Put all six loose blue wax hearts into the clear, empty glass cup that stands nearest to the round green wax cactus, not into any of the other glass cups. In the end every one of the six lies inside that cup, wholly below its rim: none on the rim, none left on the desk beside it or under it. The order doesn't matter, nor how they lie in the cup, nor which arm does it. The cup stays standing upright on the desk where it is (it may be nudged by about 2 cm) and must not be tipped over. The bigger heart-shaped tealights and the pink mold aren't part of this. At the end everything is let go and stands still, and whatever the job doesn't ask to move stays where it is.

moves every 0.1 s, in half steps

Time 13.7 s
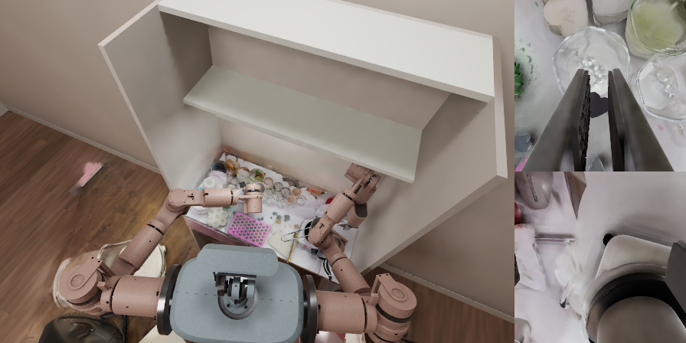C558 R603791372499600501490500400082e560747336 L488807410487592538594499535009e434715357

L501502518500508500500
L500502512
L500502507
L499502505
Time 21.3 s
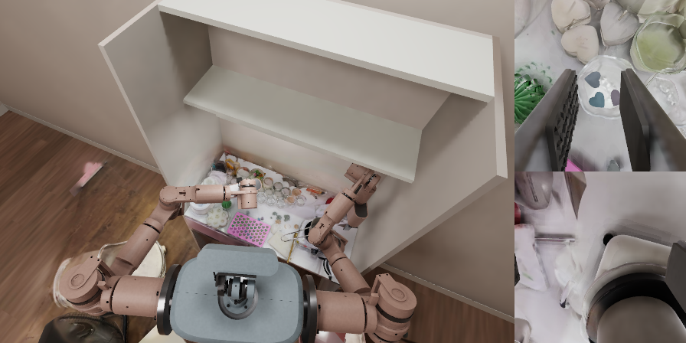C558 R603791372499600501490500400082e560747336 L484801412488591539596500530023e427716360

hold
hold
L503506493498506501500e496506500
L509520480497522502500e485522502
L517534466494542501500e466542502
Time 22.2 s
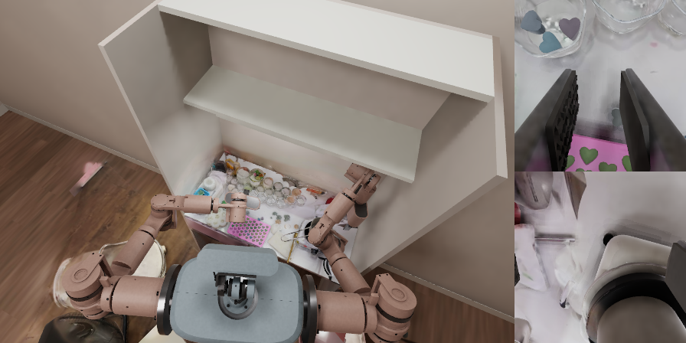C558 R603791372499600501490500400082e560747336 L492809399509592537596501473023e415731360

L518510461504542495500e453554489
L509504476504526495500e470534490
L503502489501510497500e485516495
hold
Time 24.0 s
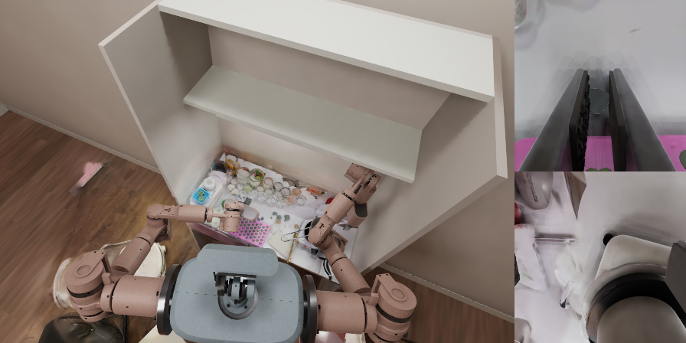C558 R603791372499600501490500400082e560747336 L494819395517591537591499458010e410742356

hold
L498480501e497480511
L498458504e497470518
L484448531502516499500
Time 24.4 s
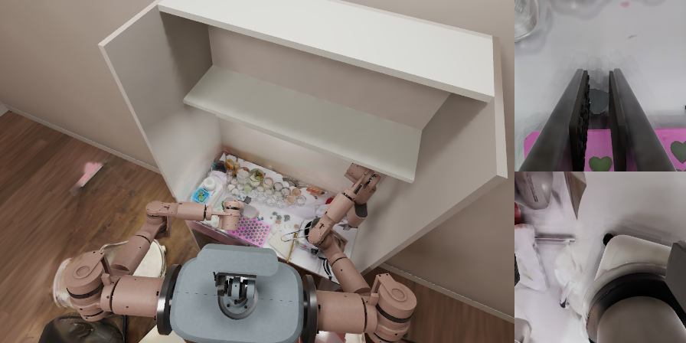C558 R603791372499600501490500400082e560747336 L493814396518591536589500455010e408738358

L470450554500532500500
L456450569500534500500
L457448571502532499500
L462454561501532497500
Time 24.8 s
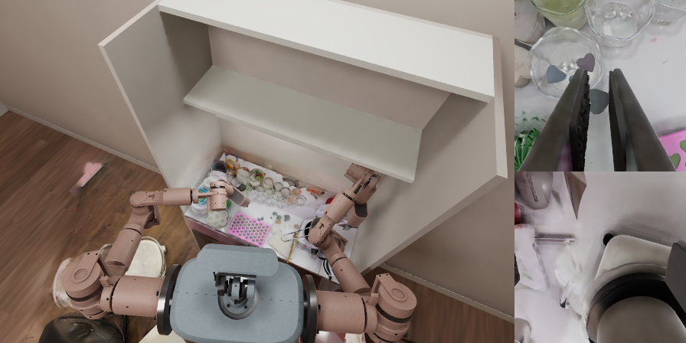C558 R603791372499600501490500400082e560747336 L486805408527591530574500433010e397730363

L468462552499534498500
L481478530499518498500
L493490511
hold
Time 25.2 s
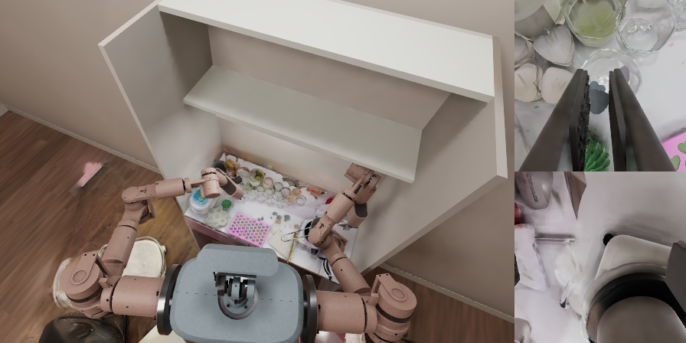C558 R603791372499600501490500400082e560747336 L483801413531591527566500425010e392726365

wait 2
L506508506
L509518511
L512520512
L511520510
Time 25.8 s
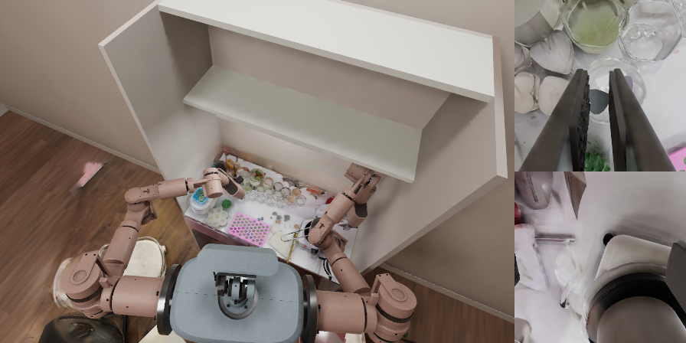C558 R603791372499600501490500400082e560747336 L485804415531591527566500425010e395727364

L508512505
L508512505
L510514508
L508512505
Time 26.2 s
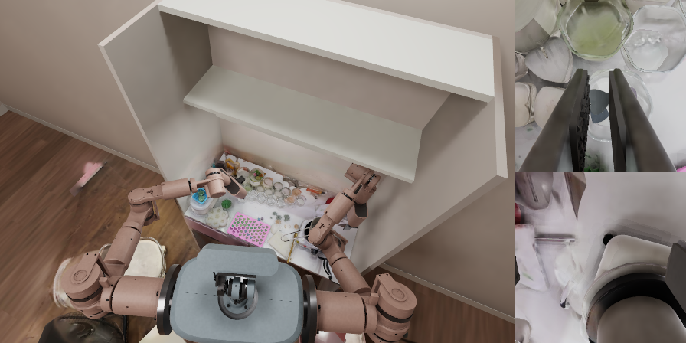C558 R603791372499600501490500400082e560747336 L486806417531591527566500425010e397728364

L504510502
L500508500
L500504500500500500512
L500500500500500500512
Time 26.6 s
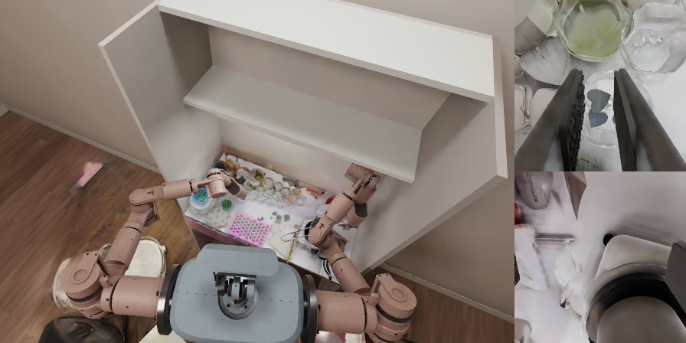C558 R603791372499600501490500400082e560747336 L486807417531591527566499425019e397728364

L498494497500508500506
L496488493500516500500
L486472485500514500500
L478458476500510500500
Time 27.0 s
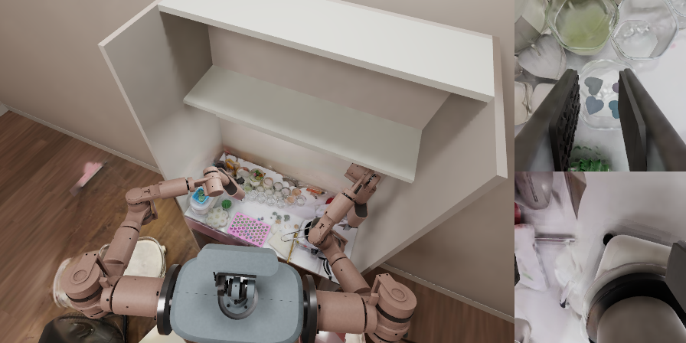C558 R603791372499600501490500400082e560747336 L485804414533591524559500419021e394727364

L484472486
L495490499
hold
hold
L536518471499500503500e532518495
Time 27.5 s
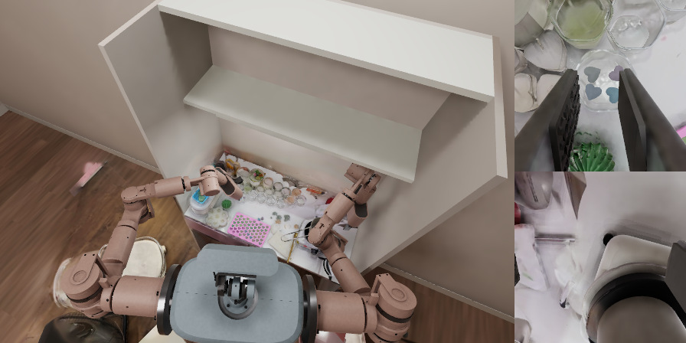C558 R603791372499600501490500400082e560747336 L484802413533591524558500419021e395727364

L618550402e602554475
L684558341e652580450
L660534358501504497500e629564447
L586512422e566530469
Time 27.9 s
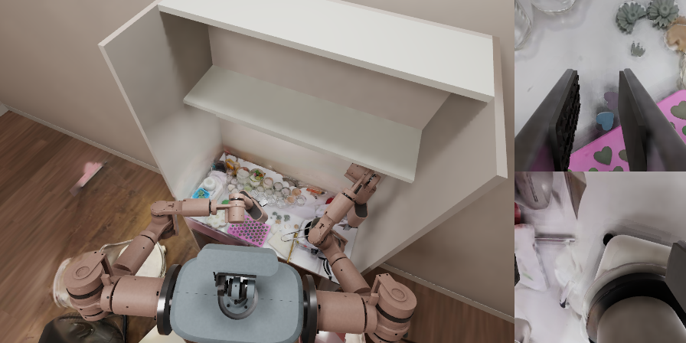C558 R603791372499600501490500400082e560747336 L513810388534591523558499419021e415738357

L522502479
L500500500
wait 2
L500512500
L498522501
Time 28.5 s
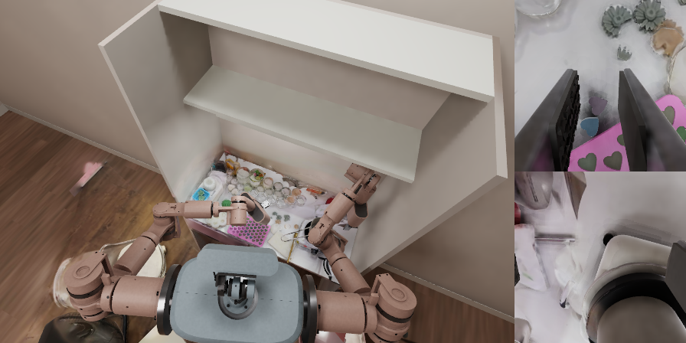C558 R603791372499600501490500400082e560747336 L514811387534591524558499419021e417739356

L498526501
L498528501
L500528500
L499528498e500500500
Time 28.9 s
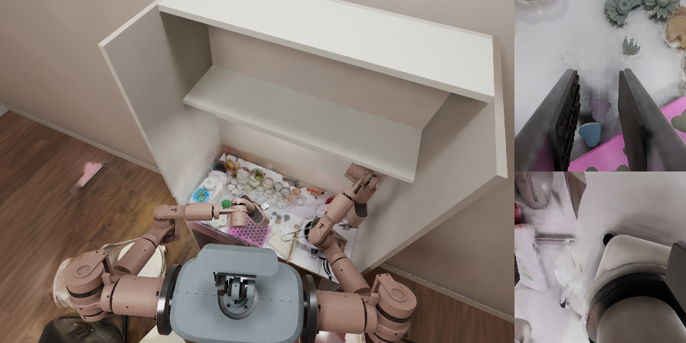C558 R603791372499600501490500400082e560747336 L514817387534591523558499419021e417741355

L499520498e499496503
L498512501
L499504503500500500485
L498502501500500500485
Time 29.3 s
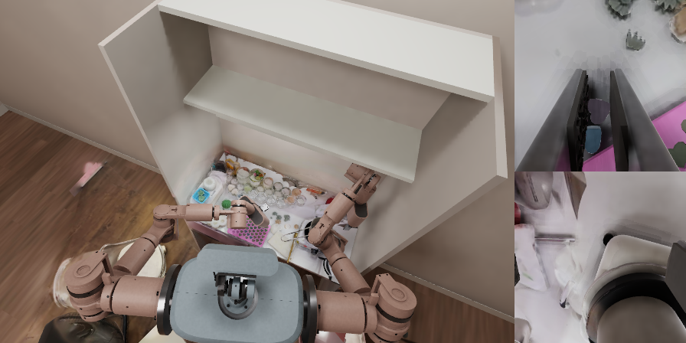C558 R603791372499600501490500400082e560747336 L513819388534591524558500419011e416741355

hold
hold
L496476505
L493452507e490464522
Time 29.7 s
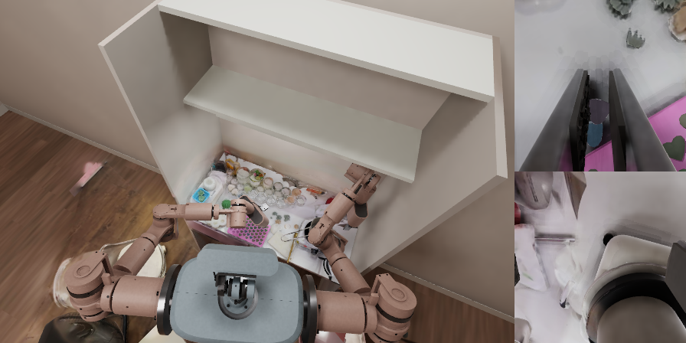C558 R603791372499600501490500400082e560747336 L513816388534591523558499419010e415739356

L467442530500486500500e476460526
L441442553501472502500
L430442562501466502500
L431442560502464499500
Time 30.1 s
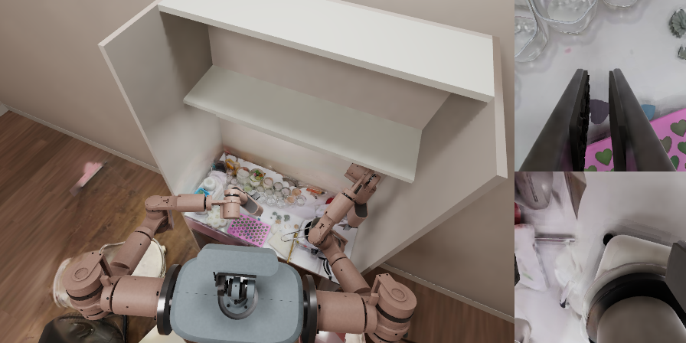C558 R603791372499600501490500400082e560747336 L501805397528592529573499432010e410733361

L430442562502464499500
L430442559500466500500
L439448554500466500505
L446454547501466502500
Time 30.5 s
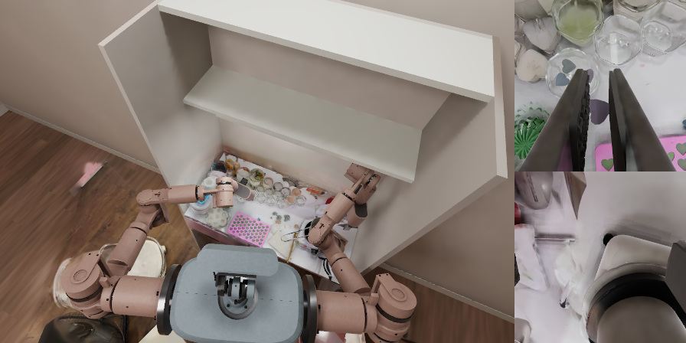C558 R603791372499600501490500400082e560747336 L488794408519591535588499453010e404728363

L471474525501480502500
L492490510
hold
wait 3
L502510503
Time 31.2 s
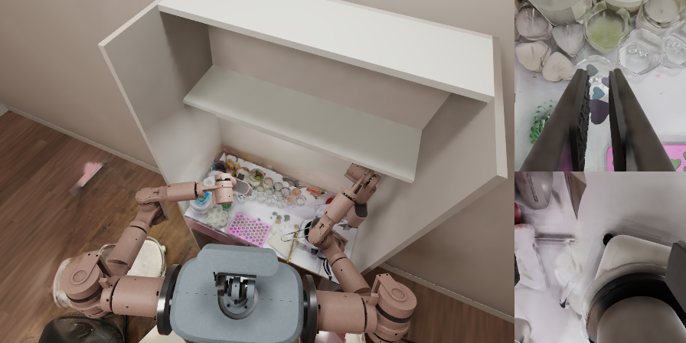C558 R603791372499600501490500400082e560747336 L485792411517591537591500459010e404726364

L505520509
L508526509
L508526509
L506526510
